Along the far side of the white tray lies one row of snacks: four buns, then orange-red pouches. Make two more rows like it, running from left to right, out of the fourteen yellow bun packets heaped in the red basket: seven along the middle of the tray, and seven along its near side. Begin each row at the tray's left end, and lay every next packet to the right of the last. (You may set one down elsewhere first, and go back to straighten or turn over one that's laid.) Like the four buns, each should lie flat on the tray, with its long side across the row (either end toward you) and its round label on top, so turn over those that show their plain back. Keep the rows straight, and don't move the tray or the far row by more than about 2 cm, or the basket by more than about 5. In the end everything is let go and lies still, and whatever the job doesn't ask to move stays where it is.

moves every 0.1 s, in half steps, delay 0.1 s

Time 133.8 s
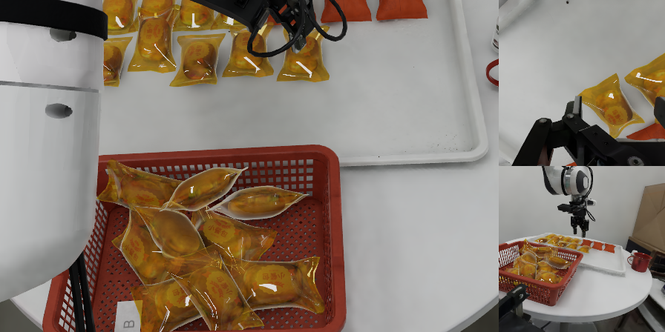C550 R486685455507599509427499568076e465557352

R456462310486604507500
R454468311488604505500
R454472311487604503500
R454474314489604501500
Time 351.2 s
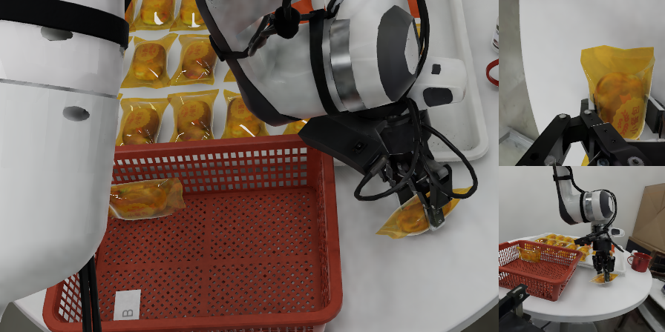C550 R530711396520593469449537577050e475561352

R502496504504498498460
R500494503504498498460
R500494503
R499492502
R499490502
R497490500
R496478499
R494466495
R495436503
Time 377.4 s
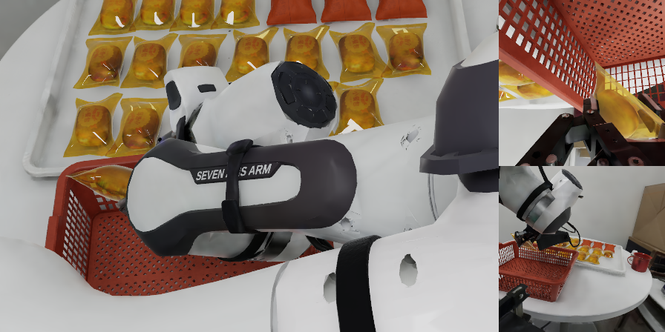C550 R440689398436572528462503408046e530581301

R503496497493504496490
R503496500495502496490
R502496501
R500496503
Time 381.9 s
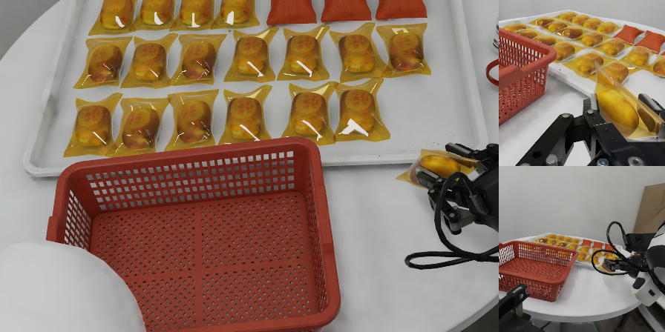C550 R532691403444528578580496559046e532592272

R498530512505496512490e503534531
R498518509505496509490
R501506506506496505540
R497500503506496505540
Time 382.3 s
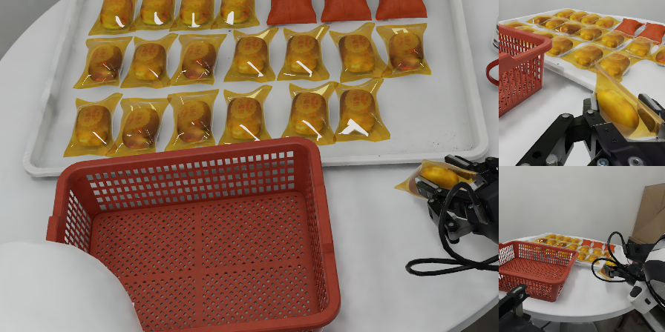C550 R533696404444527578581500558046e533596275

R501494493506496505540
R506490484506494505535
R512486473506494505526
R515482463506494505517
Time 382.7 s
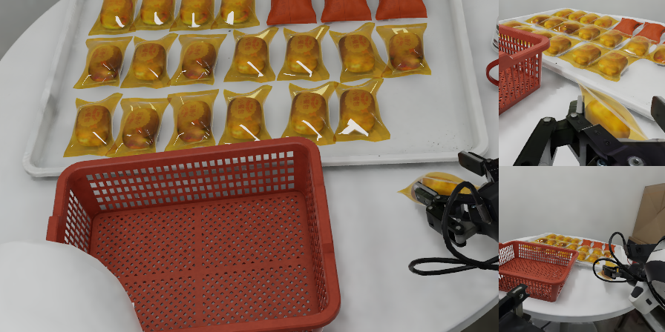C550 R534696404444527578581500558075e533596275

R514482462506494505509
R508482465505494504500
R500470469507488485485
R490458471509484464485
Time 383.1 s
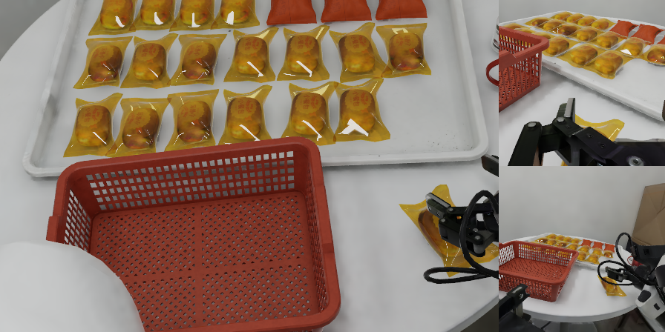C550 R538695400445526579582499557087e533595272

R478462474510474438487e492408494
R469470474508468421500e488396498
R461482472506460411500
R457490470504456407500
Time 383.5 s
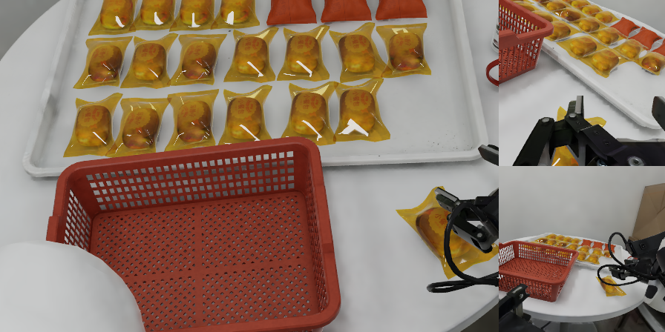C550 R538691399448537577574474562073e532587272

R457496470503452409500
R460498470502448410500
R462500471499442413500
R465500473496438414500
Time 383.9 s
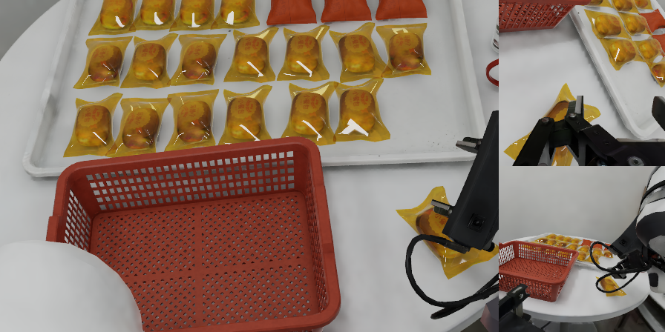C550 R535691397456557569541445573073e530575274

R466500475495434415500
R469502474491432417500
R472504471487428419500
R476504470484426422500
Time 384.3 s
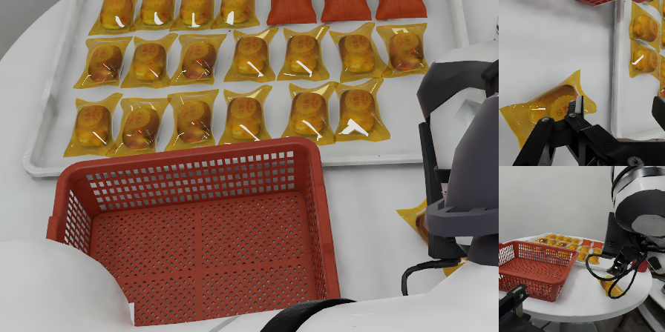C550 R531691397465574558495437578073e527565282

R479502469482424425500
R482498469479422428500
R483498470477420431500
R483496470474418434500
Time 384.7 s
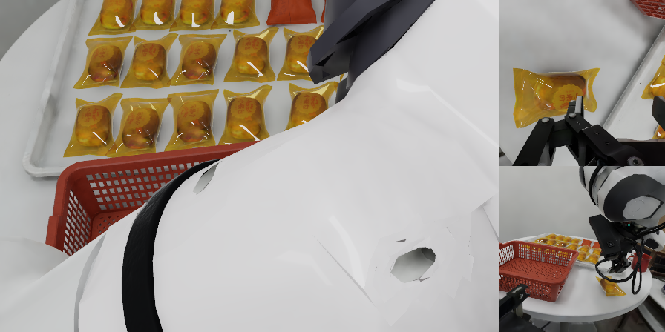C550 R528692395478588542448452571073e519553296

R485496472470416439500
R483496473468414442500
R485508474467418449500
R486522476466424456500
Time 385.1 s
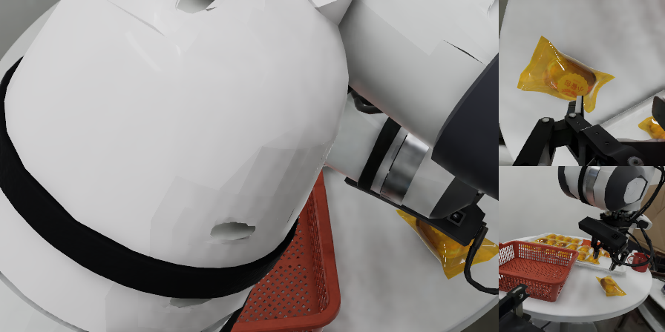C550 R526692394493596525414481547073e506544312

R489524475473448473500
R496522476482468485500
R505516475485484493500
R510512475488490495500
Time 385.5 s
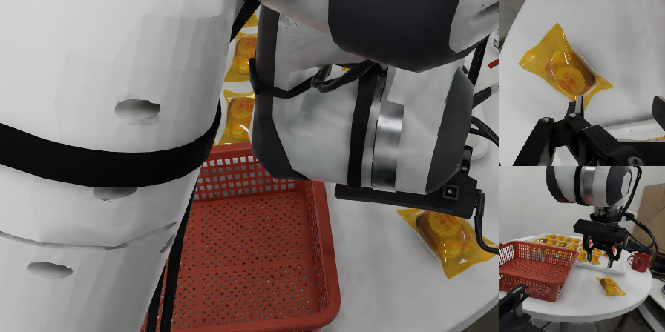C550 R523694393502599516404498527073e497541322

R511512478490492497500
R505510481491492498500
R502510486490492499500
R498508493493494499500
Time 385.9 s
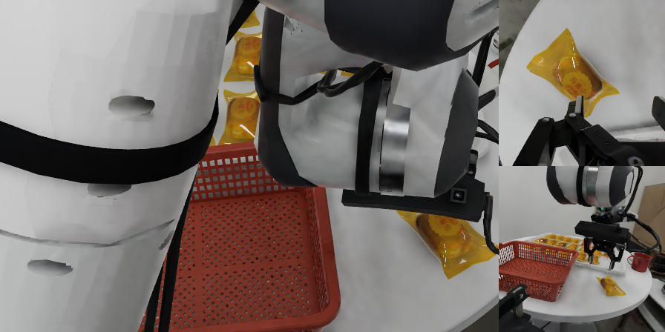C550 R524694391503599514403500524073e496541322

R498504499
hold
hold
hold
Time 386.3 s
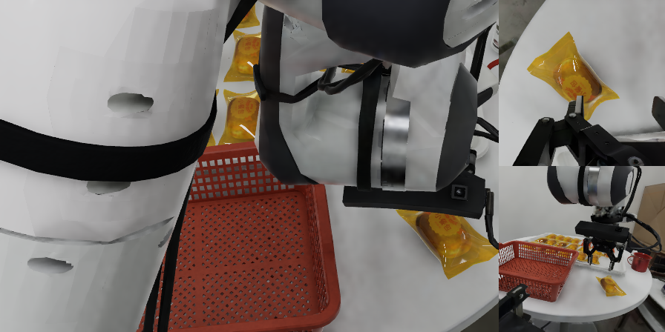C550 R524695391503599512402501522073e496541322

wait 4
R514504502497476500500
R530506502493450499500
R544508503490426499500
R556510505489414501500
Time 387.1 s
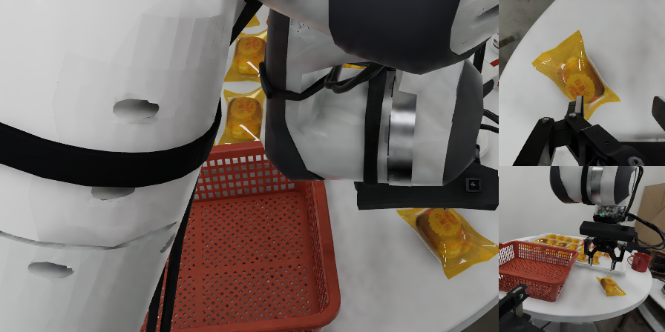C550 R526695390503600509400503507073e498541321

R558522509490410502500
R555534512491408505500
R536566517495436506500
R516592521501462506500
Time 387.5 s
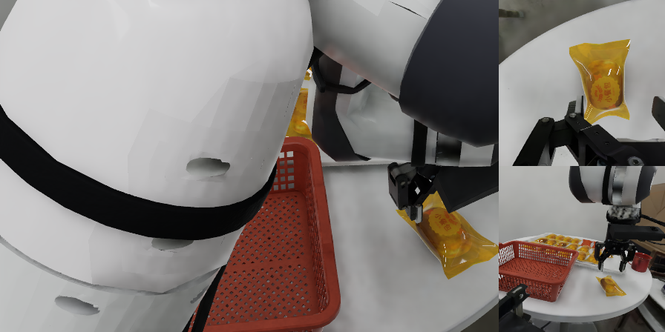C550 R535696388502600502407502463073e505546317

R501604521503482505500
R493606520503492505500
R496580523505496504500
R500556526507498501500
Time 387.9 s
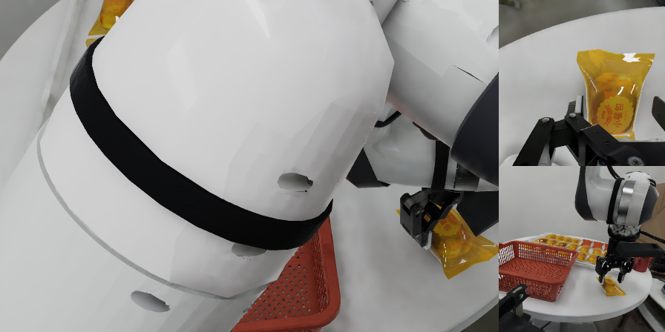C550 R536709388499600499412499452073e511555319

R501528524507500501460e503526521
R501512521508502499460
R499502517507502501460
R496498515507502501460
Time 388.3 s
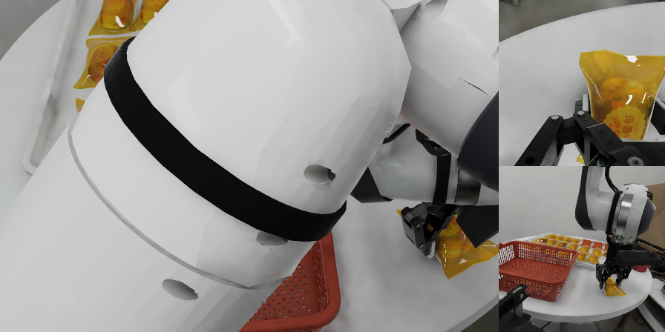C550 R536714389500600499413499451056e513559322

R494498513506502502460
R493498512506502502460
R493496512506504502460
R491496511506504502460
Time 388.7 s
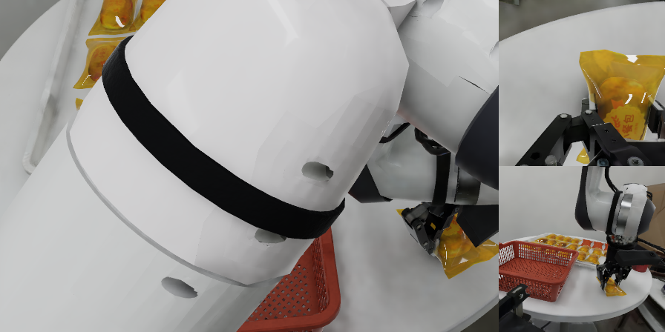C550 R536714389500600499413500451049e512559322

R491494511506504502490
R491492508506504502490
R491492508506504502490
R489490507506504502490
R486478504506504502490
R484464500506504502490
R488434505506504502490
R490404509506504502490
R488414505505502504490
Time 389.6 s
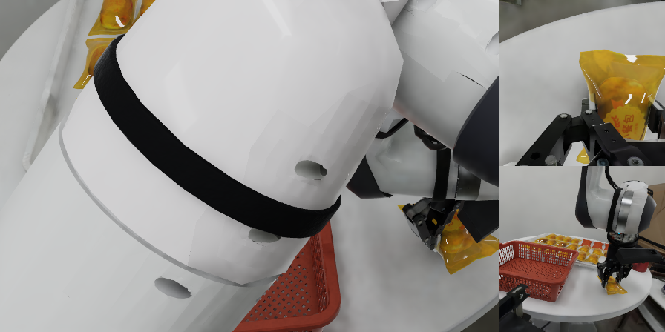C550 R537711390500600501413501451049e512557321

R487436497
R482464487
R479482488502504507490
R478490489502504507490
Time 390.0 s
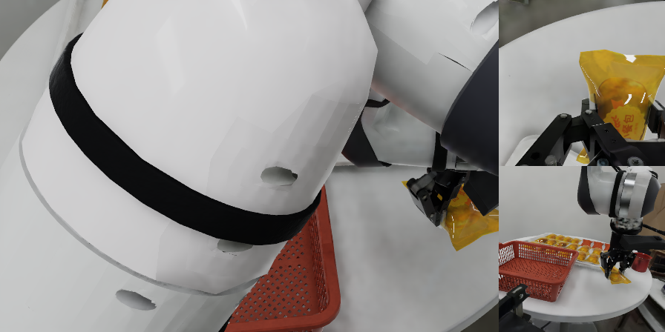C550 R538702391502600501413502450049e509552319

R481490492503504505490
R485488496
R491488498
R496490502
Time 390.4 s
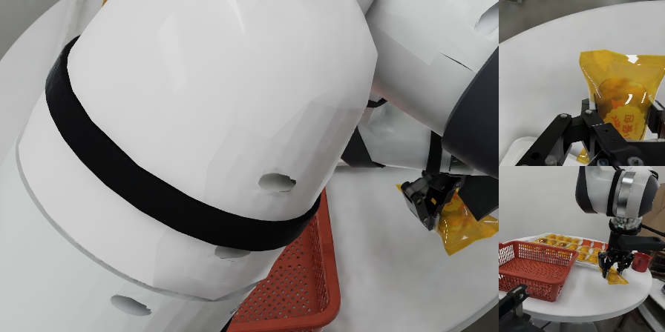C550 R536702390499600501412500452049e509551318

R499494504
R502500504
R502504504
R502504501
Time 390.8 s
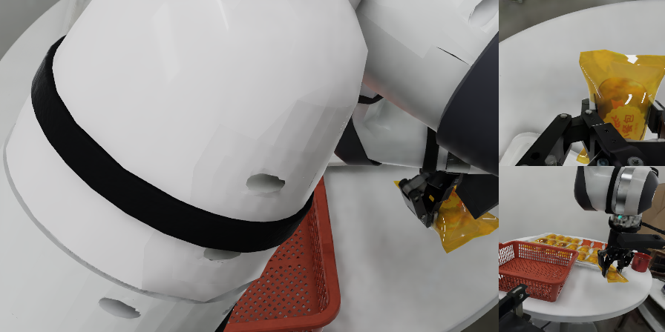C550 R535701390499600502412500452049e509550317

R502504501
R502504501
R502504501
R502504501
R502504501
R502504501
R502504501
R502504501
R502504501
R502504501
R500504503
R500504503
R500504503
R502502504
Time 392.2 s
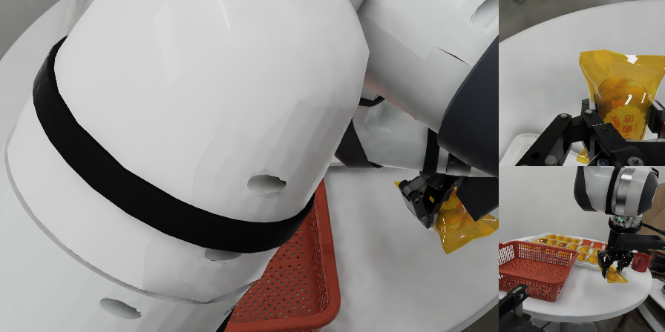C550 R535701390499600503412500452049e509550317

R503500503
R503500503
R503500503
R503488528500506500490
R501476552501514498490
R496478596503528500490
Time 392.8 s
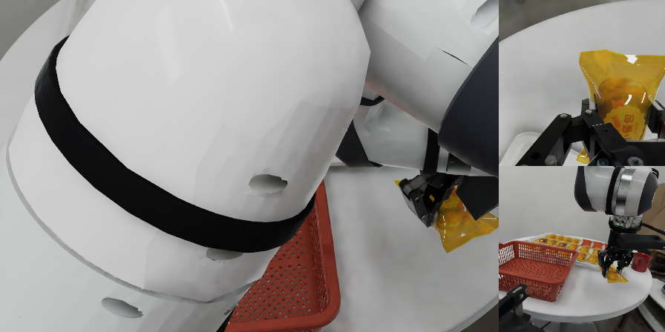C550 R536700391499600503412501452049e509550318

R488484628504542501490
R484494653503550503490
R485504665502556504490
R490512666502556504490
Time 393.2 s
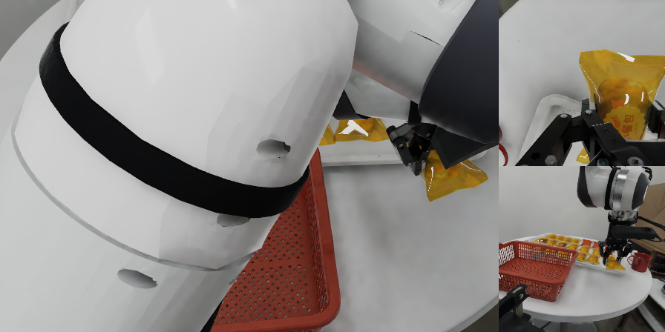C550 R534697409501600508406504467049e506553325

R497516664502558504490
R500532643502552504490
R504546626502548504490
R508566582500534503490
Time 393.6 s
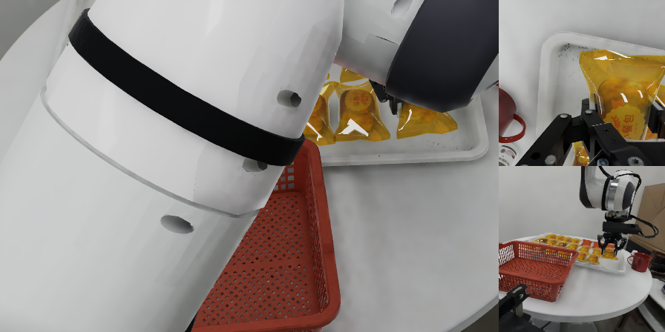C550 R532697433502599511401504491049e502563336

R510580547497524503490
R510574519497516503490
R512558507497512503490
R512538505497510503490
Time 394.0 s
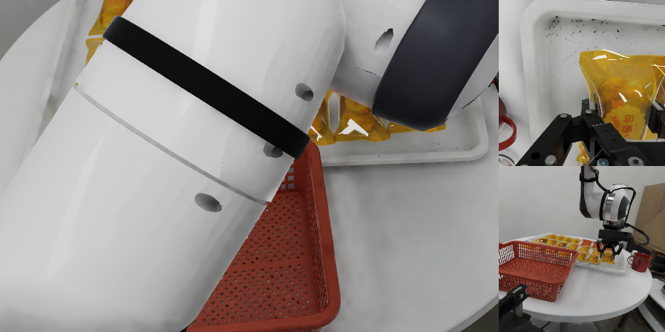C550 R532707440503599511400503499049e501574343

R508522506499510502490
R505510507499508502514
R502504504497508500514
R502502501497508500514
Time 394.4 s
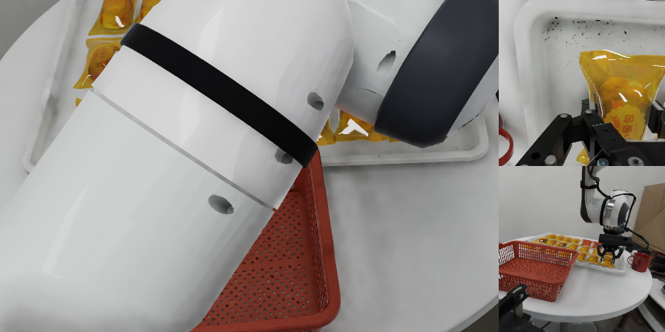C550 R533711441502599512400502500052e502578344

R503500500497508500509
R501502498497508500500
R503502497496508502500
R501502496496506502500
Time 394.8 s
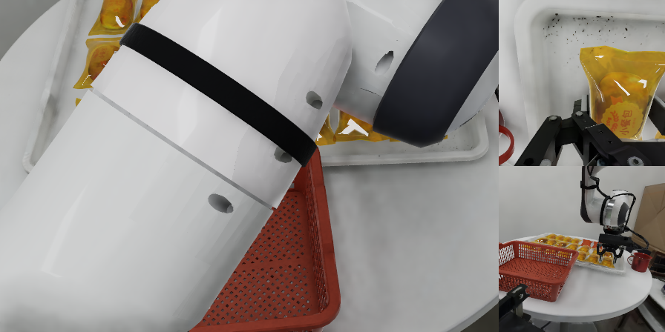C550 R533711442503599512400503501063e502578344

R500502497
hold
hold
hold
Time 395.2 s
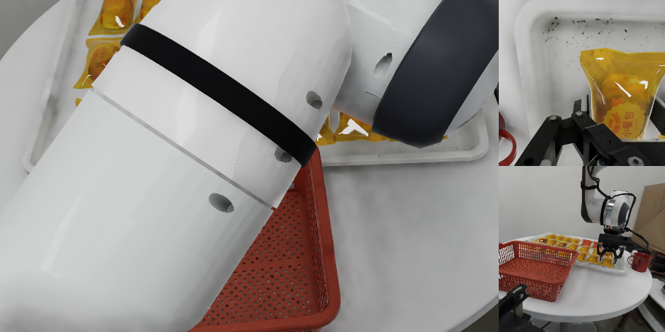C550 R533711441503599510400502503063e501578344

R492488488
R488478477
R487448471
R487418469
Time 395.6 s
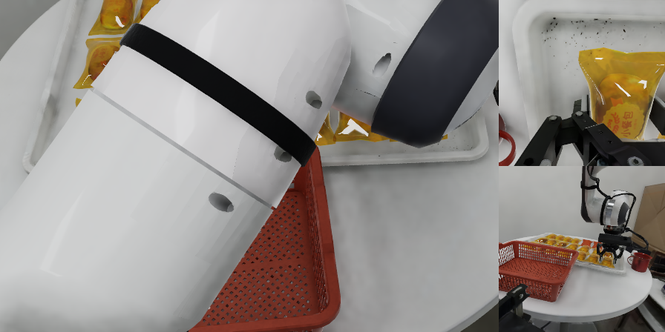C550 R533711441503599510400502503063e501577344

R487380456
R486356442
R483348423
R480350411
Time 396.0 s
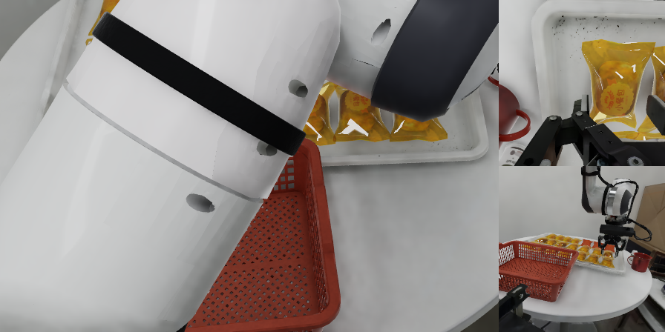C550 R533698441503599511400503504063e500568341

R478376411e470366426
R475400417e470388436
R475436433499494502500
R478464448499492502500
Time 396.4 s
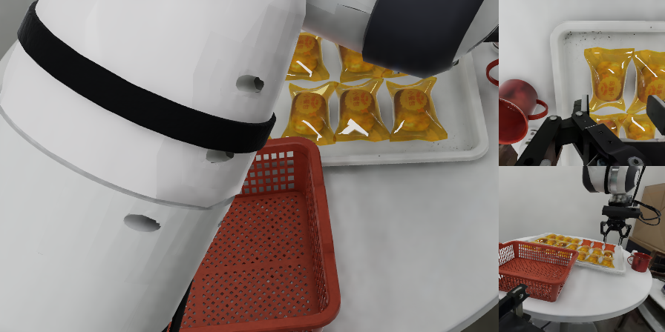C550 R533681434503599511400502506063e498554334

R482482459499492502500
R486490467499492502500
R488492474500492500500
R489490475500492500500
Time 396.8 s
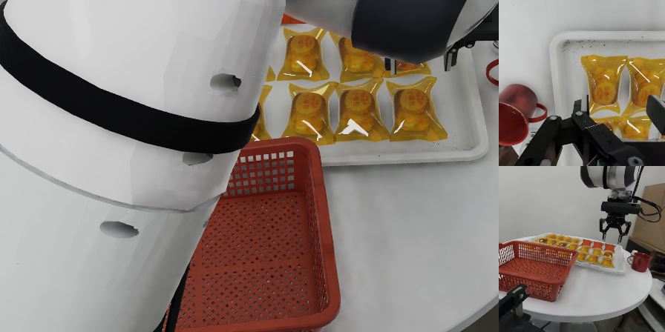C550 R532679431503599510400502506063e497550332

R491488480502494501500
R492490485
R494494492
R497500497
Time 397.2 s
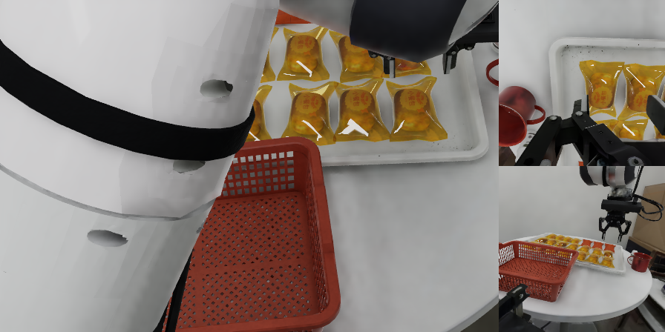C550 R531678428502599510400502504063e497548330

R497504503
R499504504
R501504506
R502502507
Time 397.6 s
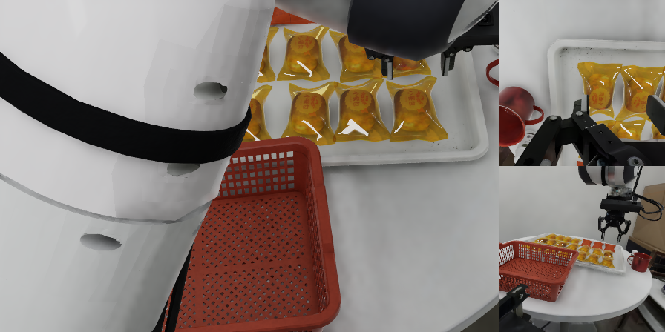C550 R530678427502599510400502503063e496547329

R503502505
R503502505
R503502505
R503502505
R503502505
R503502505
R503504505
R502504504
R502504504
R500504503
R500504503
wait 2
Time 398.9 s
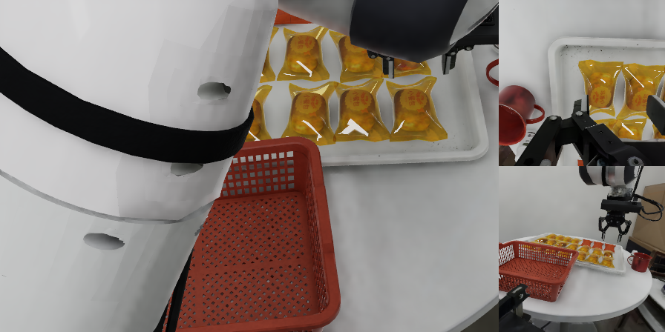C550 R531678428502599511400502503063e497547329

hold
hold
hold
hold
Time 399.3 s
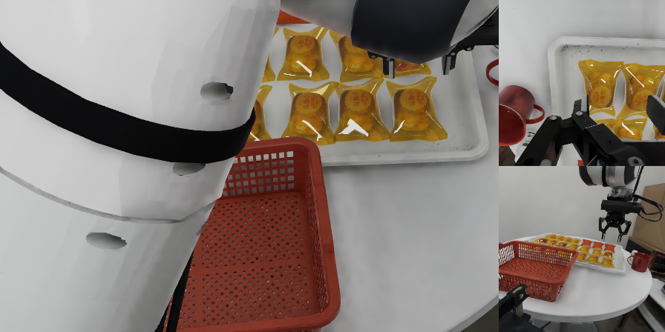C550 R531678428502599511400501503063e497548330

hold
hold
hold
hold
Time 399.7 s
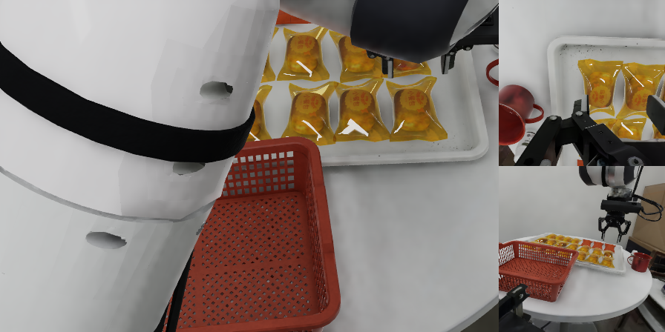C550 R531678429502599511400501503063e497548330

hold
hold
hold
hold
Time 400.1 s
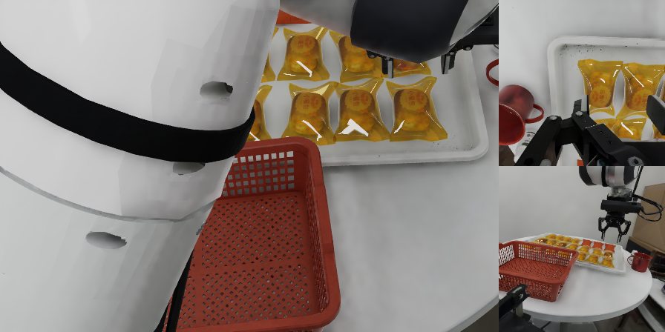C550 R531678429502599511400501503063e497548330

done
